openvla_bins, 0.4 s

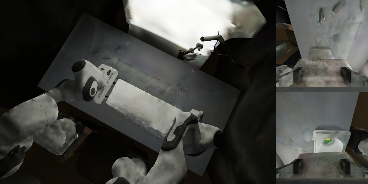R 227 179 1105, -35 -3 94, -49 86 -15, 77. L -148 -10 1138, 38 37 85, 48 -86 16, 77. Camera 1340, 0 -18 -98

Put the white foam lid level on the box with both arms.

140 148 126 128 130 135 255 146 138 128 128 128 134 253
